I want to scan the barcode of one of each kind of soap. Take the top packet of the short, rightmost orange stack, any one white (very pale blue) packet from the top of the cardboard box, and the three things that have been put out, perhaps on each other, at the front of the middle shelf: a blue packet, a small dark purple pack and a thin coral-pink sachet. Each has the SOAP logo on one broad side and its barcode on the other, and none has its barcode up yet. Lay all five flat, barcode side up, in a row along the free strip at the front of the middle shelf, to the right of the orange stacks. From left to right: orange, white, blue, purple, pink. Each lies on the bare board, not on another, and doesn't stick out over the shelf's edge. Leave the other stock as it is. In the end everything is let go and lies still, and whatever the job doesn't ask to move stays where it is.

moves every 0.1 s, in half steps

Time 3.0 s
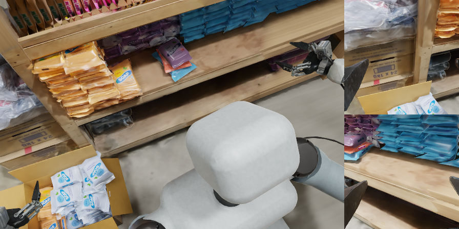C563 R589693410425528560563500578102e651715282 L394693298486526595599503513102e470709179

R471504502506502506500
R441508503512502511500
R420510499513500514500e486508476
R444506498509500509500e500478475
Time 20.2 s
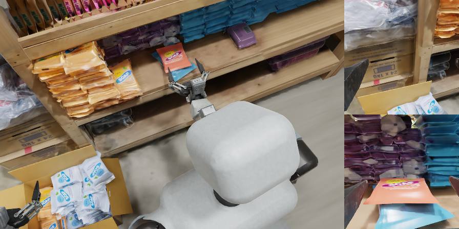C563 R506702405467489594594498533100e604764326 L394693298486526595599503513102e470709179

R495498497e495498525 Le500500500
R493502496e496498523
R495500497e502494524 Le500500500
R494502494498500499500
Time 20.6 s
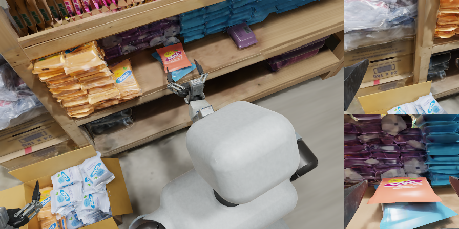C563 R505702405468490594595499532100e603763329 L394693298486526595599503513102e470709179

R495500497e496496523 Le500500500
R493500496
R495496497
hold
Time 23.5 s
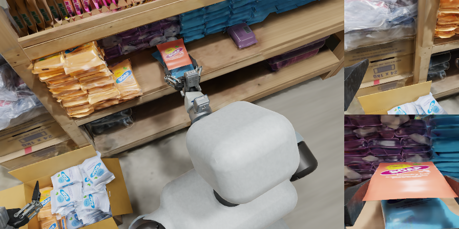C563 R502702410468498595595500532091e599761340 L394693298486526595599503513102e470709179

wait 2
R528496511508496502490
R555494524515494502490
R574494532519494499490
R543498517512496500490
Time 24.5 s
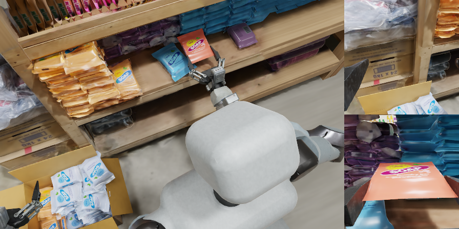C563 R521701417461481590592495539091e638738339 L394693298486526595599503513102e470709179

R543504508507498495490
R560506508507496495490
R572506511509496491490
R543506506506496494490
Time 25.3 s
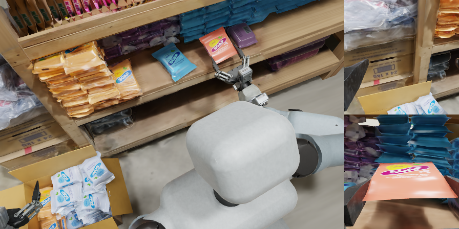C563 R543701418453477585588485544091e660698324 L394693298486526595599503513102e470709179

R558500503502504492490
R562498496503498490490
R581498495503500490490
R553500500501502494490
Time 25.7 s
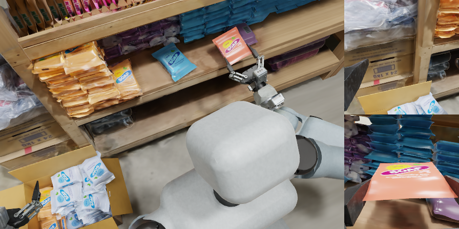C563 R554700417451478584587479545091e662695304 L394693298486526595599503513102e470709179

R522502506522512462490
R503500502541520427490
R506502506546524418490
R503500502549524417490
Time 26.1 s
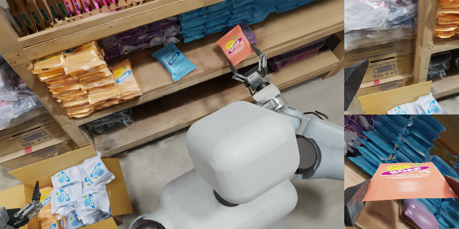C563 R556700417452478585572435524091e662693301 L394693298486526595599503513102e470709179

R502500501549522417490e503486511
R502502501546522418490e502482513
R503500504548524419490
R501500503548522419490
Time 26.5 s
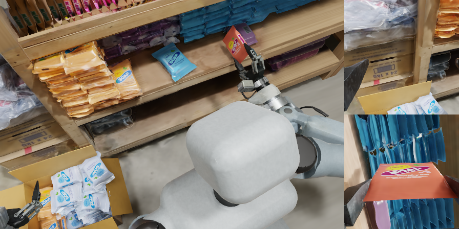C563 R555700416452476584512403480091e663687305 L394693298486526595599503513102e470709179

R502502501546522418490
R503502502547524416490
R502500501549522417490e499514493
R503500504548522419490e497546464
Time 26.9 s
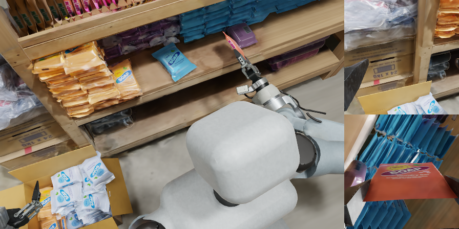C563 R553702416449477583453427451091e663683308 L394693298486526595599503513102e470709179

R509498508551528416490e498536476
R510496506555530410490e499516493
R533496523536522435490
R556494543515514465490
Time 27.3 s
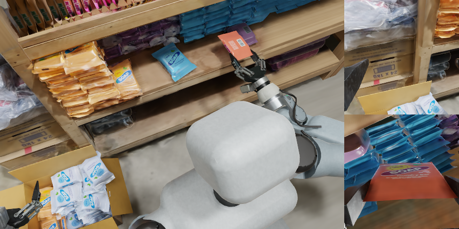C563 R554703417449478583423469445091e663687305 L394693298486526595599503513102e470709179

R566496551500510484490e492526445
R564498550498508487490e490536448
R565490552499508490490
R563494551497508489490
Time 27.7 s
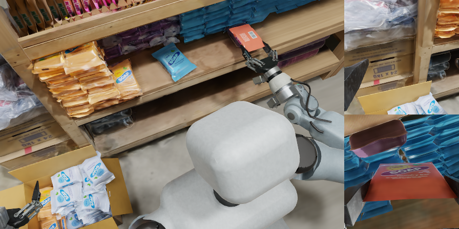C563 R566703427451486586417476449091e661690296 L394693298486526595599503513102e470709179

R562494549498506487490
R564498550498506487490
R566498551497508489490
R564502550495508488490
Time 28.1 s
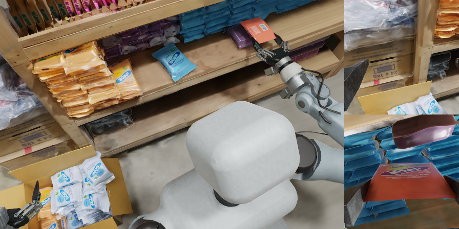C563 R579704437454493588413483453091e661689296 L394693298486526595599503513102e470709179

R561504550494506485490
R561504550494506485490
R558512551495506484490
R554522551493506480490
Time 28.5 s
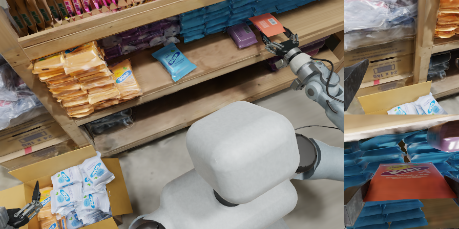C563 R589707446456503590410491457091e662688299 L394693298486526595599503513102e470709179

R548524545492506482490
R531532535496506486490
R515548531496506486490
R502554524497502494490
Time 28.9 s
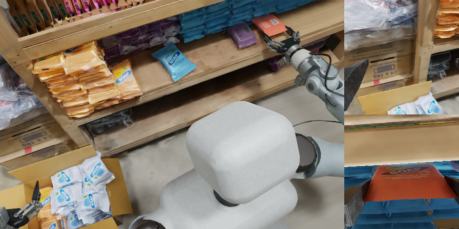C563 R593715453460511591409499459091e663686305 L394693298486526595599503513102e470709179

R498544520
R503524511500502500514
R506510506498502499511
R506510501498502499509
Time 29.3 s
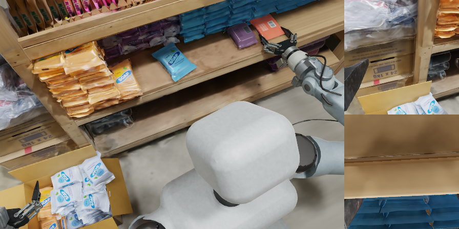C563 R593719455460511591409499460099e663685309 L394693298486526595599503513102e470709179

R505504503
R505502503
R503500502
R503500502
R508466491
R512430479
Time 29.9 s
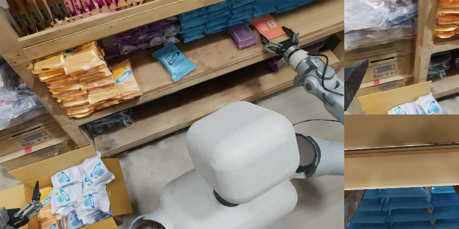C563 R594716454461512591408499460100e663685307 L394693298486526595599503513102e470709179

R505440482
R497476494
R495500497
hold
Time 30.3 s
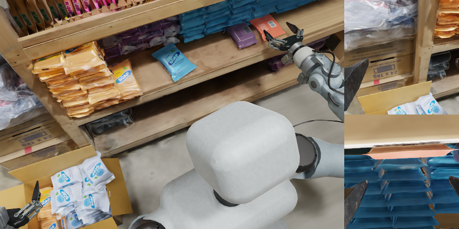C563 R595710453460511591408500460100e663686303 L394693298486526595599503513102e470709179

hold
R483484477501494507500
R467470456502490513500
R462460449505488516500
R450468451506488515500
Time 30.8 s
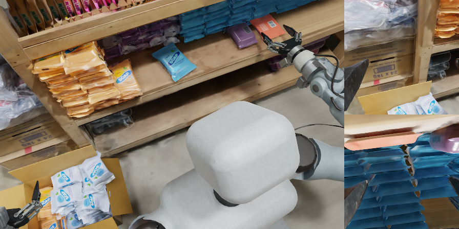C563 R589705444454506588411492454100e662687297 L394693298486526595599503513102e470709179

R446480454505490512500
R438488451504490514500
R460492469504494509500
R459496470502494508500
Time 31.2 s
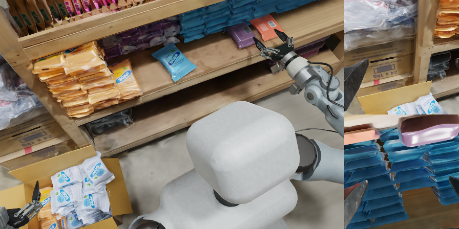C563 R579703437449500586415487449100e661688294 L394693298486526595599503513102e470709179

R450494463504492509500
R437494453503490511500
R459496470502494508500e500492500
R459496470502494508500e501492503
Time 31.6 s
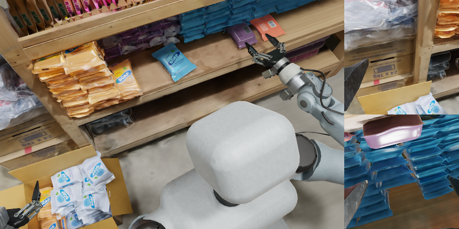C563 R570701430445494583419483445100e661688293 L394693298486526595599503513102e470709179

R447500463502492508500
R434500454503490511500
R458498469501494507500
R484500488475494536500
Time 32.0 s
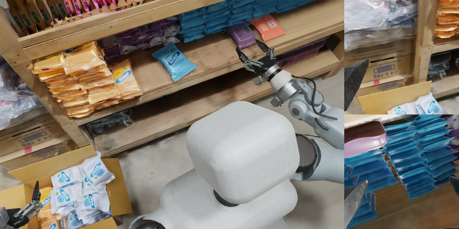C563 R561701423441491580422479441100e661687294 L394693298486526595599503513102e470709179

R498498499452492569500
R500498500444492579500
R502498501444492579500
R500496500444492579500
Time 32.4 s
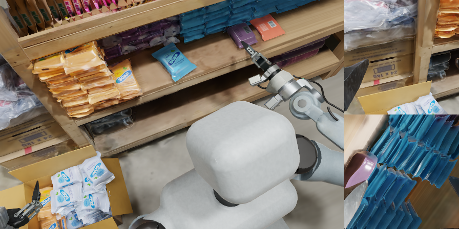C563 R560700423442491581461416462100e660694292 L394693298486526595599503513102e470709179

R502498501444492579500e493526492
R502496501444492579500e493526492
R503500502445492577500
R503498502445492577500
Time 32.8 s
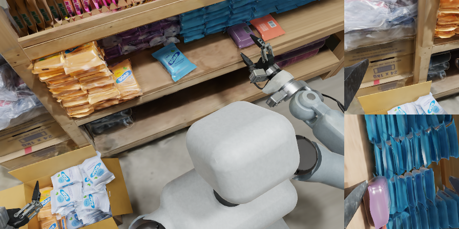C563 R561699423442491581519402503100e659700290 L394693298486526595599503513102e470709179

R502500501444492579500
R502500501444492579500
R502502501443492578500
R502500501445492577500
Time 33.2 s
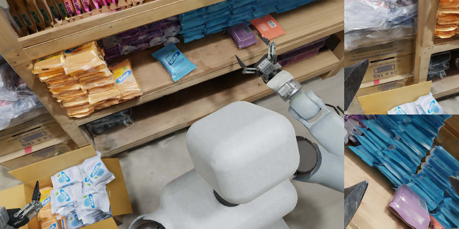C563 R562699424443492581568440542100e657705289 L394693298486526595599503513102e470709179

R500498500445492577500
R473504492468494549500
R445510480494496519500e495528520
R425512470501494514500e498528529
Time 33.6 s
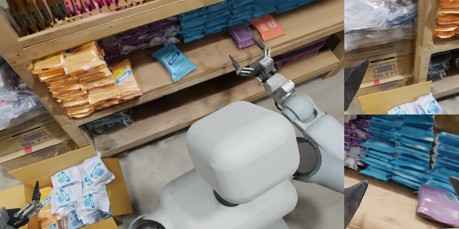C563 R556701422443489581580472553100e656710290 L394693298486526595599503513102e470709179

R453506481501496510500
R452508480499496511500
R442508477499496513500
R426510468498494515500
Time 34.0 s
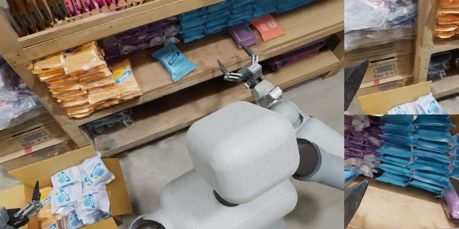C563 R546703418442485580581479554100e656714297 L394693298486526595599503513102e470709179

R454506479500496509500
R453506478500496509500
R443508475500496512500
R427510466498494515500
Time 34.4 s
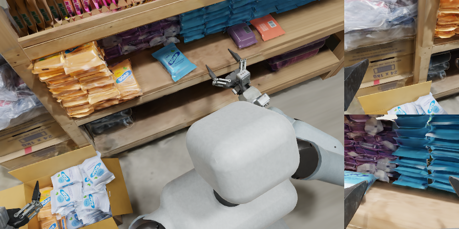C563 R537704414442481579581484556100e655718304 L394693298486526595599503513102e470709179

R454506479497496510500
R455504477498496508500
R445504471499498511500
R436506467495496513500e456572510
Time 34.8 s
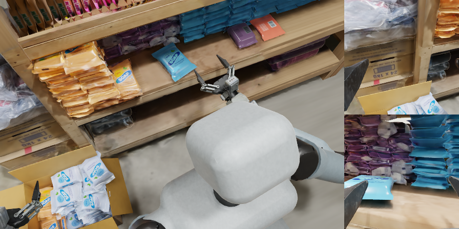C563 R527706409442478578581491557100e651727310 L394693298486526595599503513102e470709179

R456502476497496510500e466552499
R467498481498498508500
R469500482499500506500
R469502482499498506500
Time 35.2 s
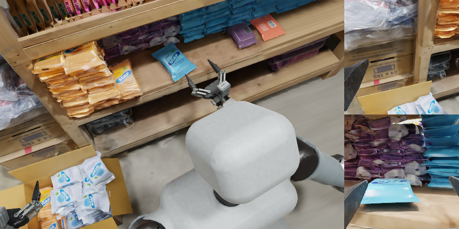C563 R519706404442476578581497559100e644737310 L394693298486526595599503513102e470709179

R475504488
R480504491498500503500
R483502493
R488502493
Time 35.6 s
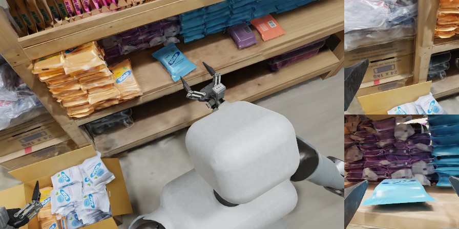C563 R514707402443475578581500559100e640742310 L394693298486526595599503513102e470709179

R490502494499500502500
R489502496
R489502496499500502500
R490502497
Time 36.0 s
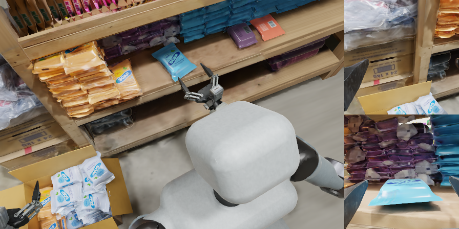C563 R512707401443475578580501559100e638744309 L394693298486526595599503513102e470709179

R492504498
hold
hold
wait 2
R487512518493500496500
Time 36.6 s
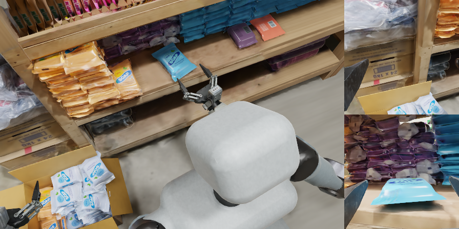C563 R511708401443476578581501559100e636746310 L394693298486526595599503513102e470709179

R474524534485500489500
R470524538480498487500
R470520538478498486500
R477508533483500486500
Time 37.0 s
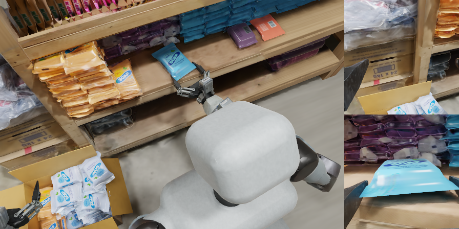C563 R505715409440495580580501560100e629751317 L394693298486526595599503513102e470709179

R483504527486500488500
R489498515491500495460
R499490506500500500460
R500494500502500501460
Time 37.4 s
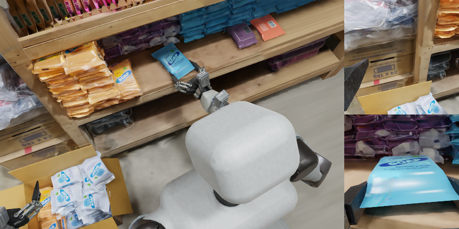C563 R503716412440502580580501560086e624754321 L394693298486526595599503513102e470709179

R500496500500500500460
R500496500500500500460
R500496500501500503460
R509464489514500512490
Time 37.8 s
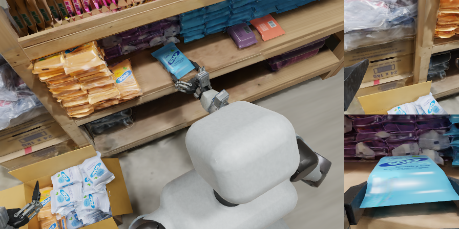C563 R503715412440501580580502560086e624754321 L394693298486526595599503513102e470709179

R516438479526500519490
R509464484515500511490
R499496493
hold
